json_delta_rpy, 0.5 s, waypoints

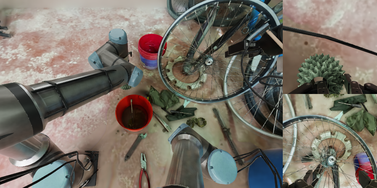R 373 -379 417, 47 -1 -88, 2 100 0, 88. L 502 73 95, 0 1 -100, 96 26 0, 35. Camera 63 11 743, 44 -6 -89, -6 -100 3

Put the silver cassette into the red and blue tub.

{"left": {"position": {"x": 0.3, "y": -2.2, "z": 32.0}, "rotation": {"roll": -0.2, "pitch": -0.3, "yaw": -0.2}, "grip": 0.00}}
